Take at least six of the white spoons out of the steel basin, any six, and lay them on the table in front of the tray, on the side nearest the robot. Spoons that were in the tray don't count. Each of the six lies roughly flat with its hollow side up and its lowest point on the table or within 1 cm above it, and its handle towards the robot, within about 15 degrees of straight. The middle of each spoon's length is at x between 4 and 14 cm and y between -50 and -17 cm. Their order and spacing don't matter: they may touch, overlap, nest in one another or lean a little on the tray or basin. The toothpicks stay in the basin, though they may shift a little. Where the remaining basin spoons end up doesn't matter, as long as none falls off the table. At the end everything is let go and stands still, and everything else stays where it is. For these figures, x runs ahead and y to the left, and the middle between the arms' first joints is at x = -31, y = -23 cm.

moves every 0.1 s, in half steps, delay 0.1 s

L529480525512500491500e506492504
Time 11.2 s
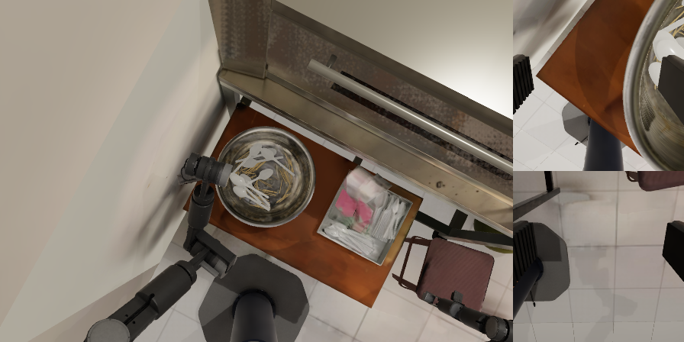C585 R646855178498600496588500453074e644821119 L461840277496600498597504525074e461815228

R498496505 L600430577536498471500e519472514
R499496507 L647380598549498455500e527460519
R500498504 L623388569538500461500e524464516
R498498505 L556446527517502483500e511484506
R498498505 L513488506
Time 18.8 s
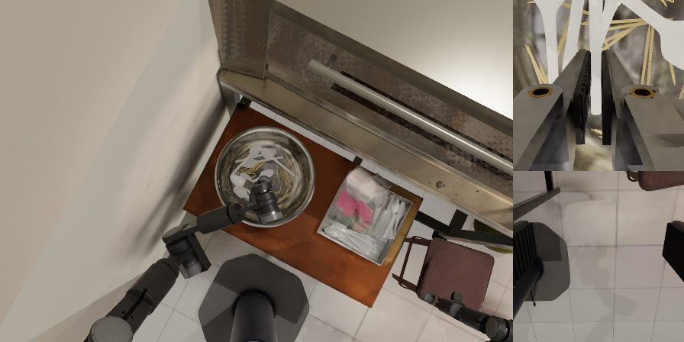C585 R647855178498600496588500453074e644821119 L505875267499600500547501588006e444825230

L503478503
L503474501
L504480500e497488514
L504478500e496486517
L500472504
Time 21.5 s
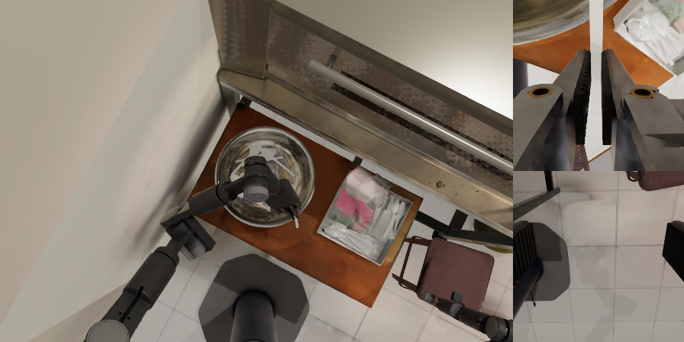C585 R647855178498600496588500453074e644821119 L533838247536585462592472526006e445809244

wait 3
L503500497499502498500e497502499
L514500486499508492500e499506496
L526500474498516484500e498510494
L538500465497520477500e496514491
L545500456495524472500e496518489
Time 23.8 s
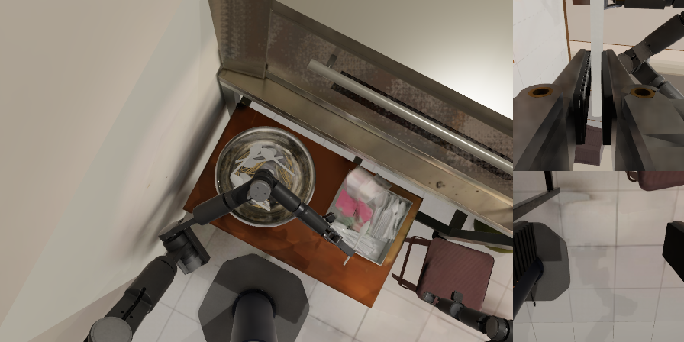C585 R647855178498600496588500453074e643821119 L573822220575521438519402490006e441823233

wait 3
R495502504501500504500e497502503
R481504516502498516500e491504510
R464506534506496530500e480504521
R445506550511496543500e471508529
R426502564514496557500e461510537
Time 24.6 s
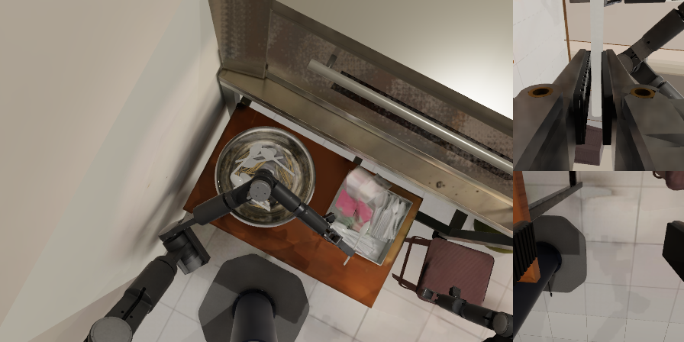C585 R641856183482598500588516455074e640822122 L573822220575521438519402490006e441823233

R413492574520496567500e454508542
R402478584528496575500e449508544
R400462589534500579500e445506546
R405446590539504581500e442504545
R415436588541506581500e444502542
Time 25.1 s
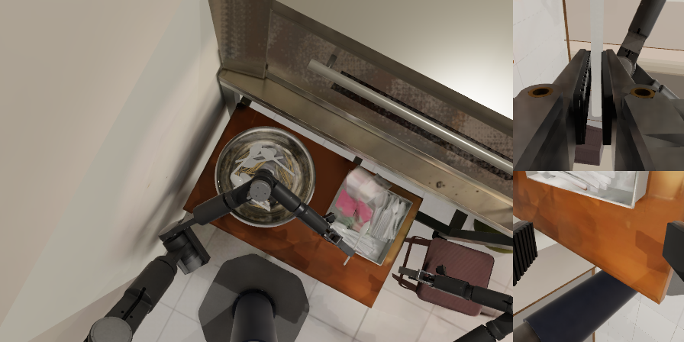C585 R617850205426564521558576471074e629824133 L573822220575521438519402490006e441823233

R428428583539510577500e447498540
R445424572537514571500e451498535
R462430561532516565500e455496529
R476442548525514552500e464496523
R486456534519512538500e474496517
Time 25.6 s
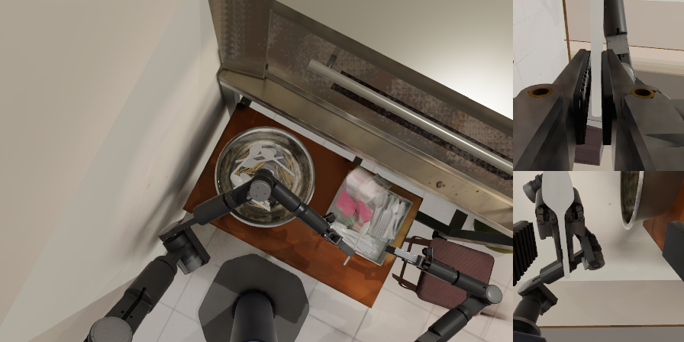C585 R603832224409496542496600501074e616824142 L573822220575521438519402490006e441823233

R492476518511506522500e483498511
R494492507504502509500e495498504
hold
hold
hold
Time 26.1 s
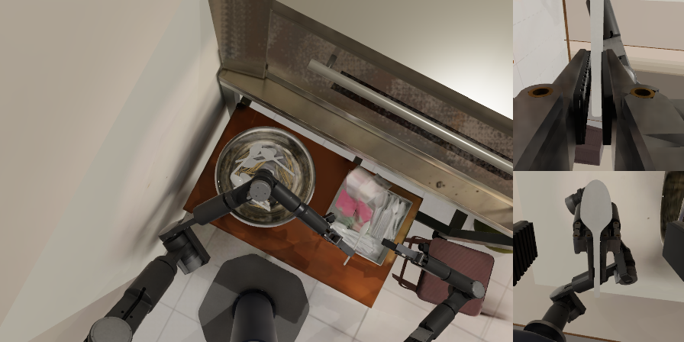C585 R601827228413480545482598509074e612823144 L573822220575521438519402490006e441823233

hold
R448490499502488499500e478498511
R351470493506466498500e436492528
R334462489507462497500e426490532
R412476494506480498500e462492517
R478494500
hold
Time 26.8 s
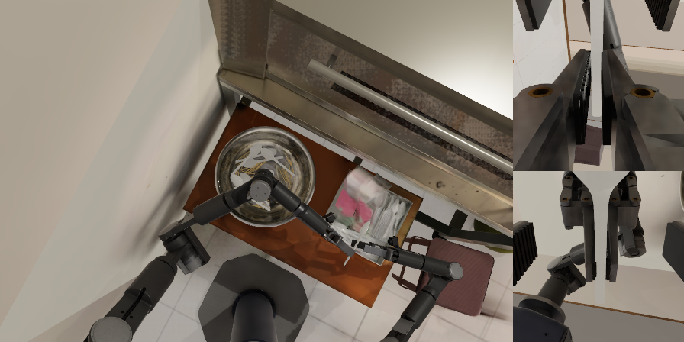C585 R575822226406479526481598510074e601822148 L573822220575521438519402490006e441823233

hold
hold
R502500499500500500460
R502500499500500500460
R500500500500500500460
R500500500500500500464
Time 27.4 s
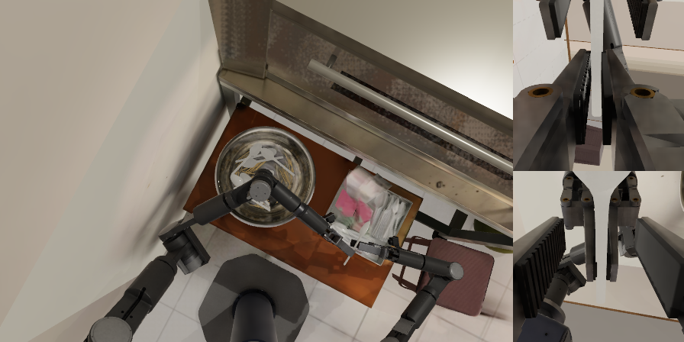C585 R576821227406479526481598510035e601822148 L573822220575521438519402490006e441823233

R500500500500500500482
R500500500500500500495
hold
hold
hold
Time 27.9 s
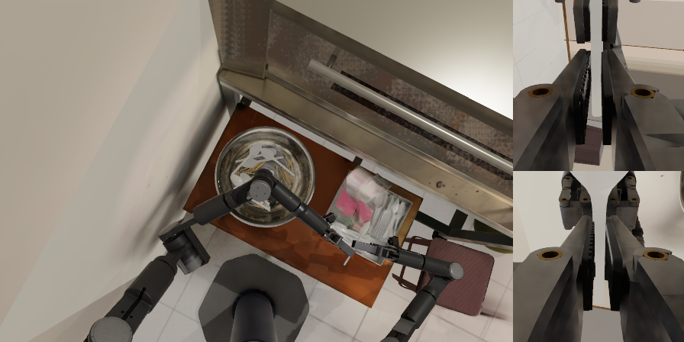C585 R576822226406480526481598509007e601822148 L573822220575521438519402490006e441823233

hold
R500498500
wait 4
L500500500500500500540
L500500500500500500540
L500500500500500500540
L500500500500500500538
L500500500500500500526
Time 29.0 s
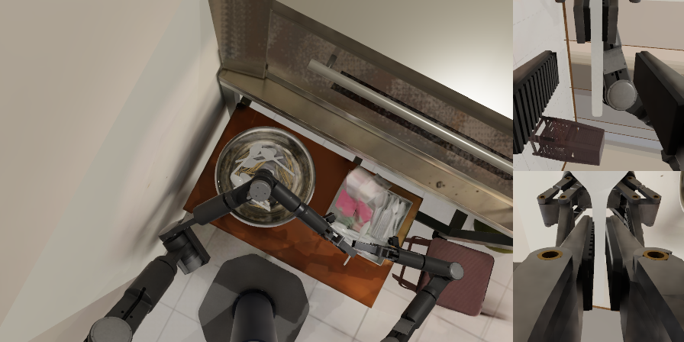C585 R576822226406480526481598509007e601822148 L573822220575521438519402491054e441823233

L500500500500500500514
hold
hold
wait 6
L497504503504500500500e501498502
L488512518512502504500e500494506
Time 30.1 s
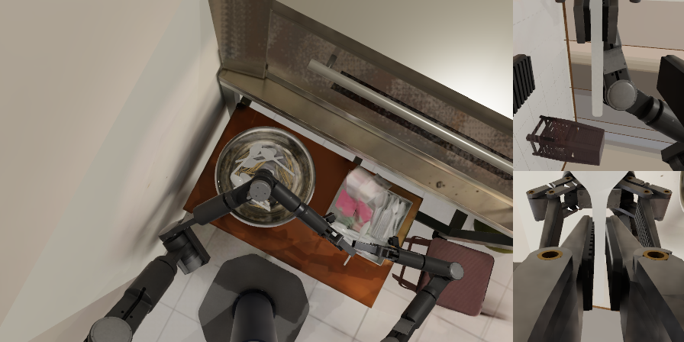C585 R576822226406480526482598509007e601822148 L573822220576521438519402490073e441823233

L475522540523502510500e501486514
L463528564532500515500e501480519
L449532589538498519500e501476523
L436532616544494523500e500470528
L421524637546490529500e499466530
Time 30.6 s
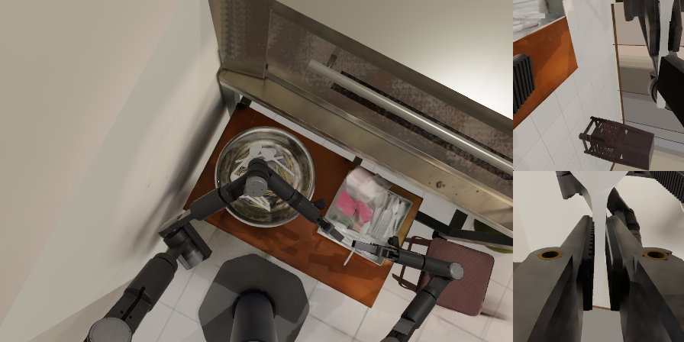C585 R576822226406480526482598509007e601822148 L563832235570548447533413464073e442819237

L406512654546486533500e502462532
L393498663544480534500e502460532
L381480662539476534500e499460530
L376466649535472533500e499460529
L374456632530470531500e500462526
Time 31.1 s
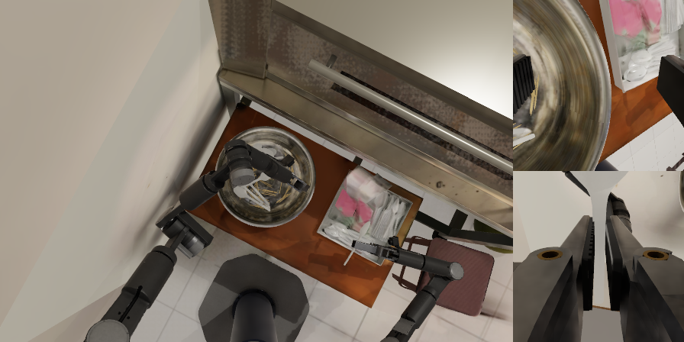C585 R576822226406480526482598509007e601822148 L533834277552584485565449444073e442810244

L382452610523470525500e500468522
L400454583516474519500e499474518
L425464556512480514500e499480513
L456476530507488508500e499488507
L485490510e499496503
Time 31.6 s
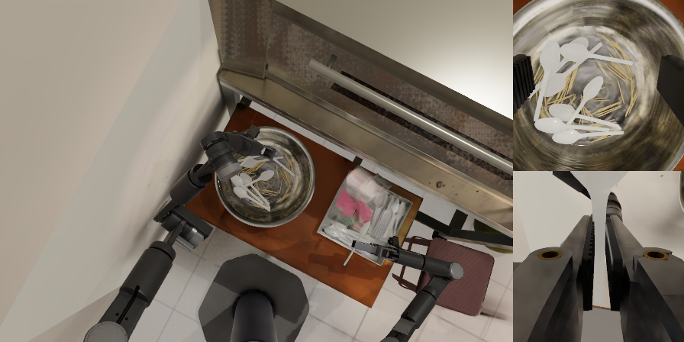C585 R576822226406480526482598509007e601822148 L507824300534593510585474455073e441803249

L499498503
hold
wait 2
R494508496496496495500e499500498
R478532483487488484500e500504496
R462562465478480466500e498508490
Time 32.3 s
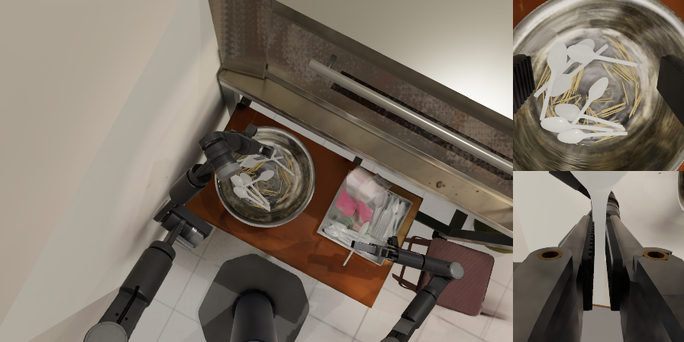C585 R574823226404483524484599506007e601822148 L506823301534594511586474455073e441802249

R458588448467474449500e497512486
R464610432460474436500e497516482
R479622420457476425500e497518477
R502624413456480416500e501518476
R526616414461486412500e505518474
